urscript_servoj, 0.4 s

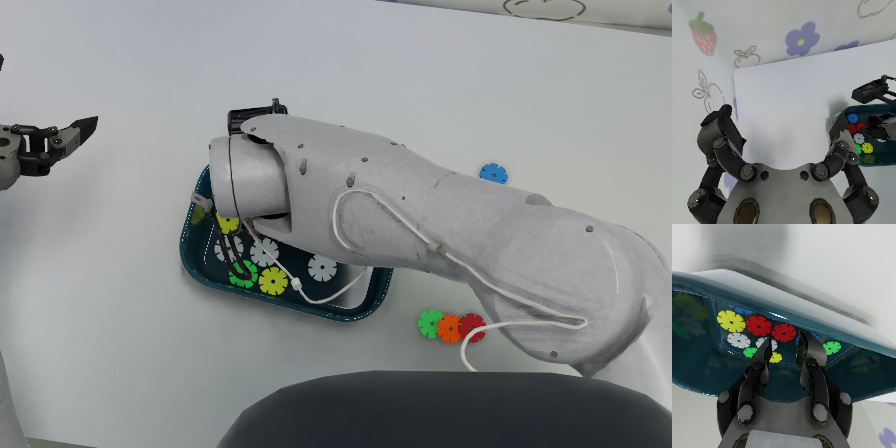R joints 0 -108 -41 -52 60 46 39, 376 100 28, 0 0 -100, 17 -98 0, 34. L joints 83 -84 -117 -118 61 -35 -69, 458 347 219, 79 -21 -57, -27 -96 -2, 121. Camera 187 30 1020, 19 1 -98, 5 -100 0
servoj([0.0012, -1.8890, -0.7170, -0.8999, 1.0429, 0.7984, 0.6731]) # right
rq_move(183) # right
servoj([1.4479, -1.4696, -2.0435, -2.0526, 1.0720, -0.6058, -1.2125]) # left
rq_move(0) # left

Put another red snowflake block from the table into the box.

servoj([0.2169, -1.7324, -0.6122, -1.2414, 1.0915, 0.8688, 0.6298]) # right
rq_move(170) # right
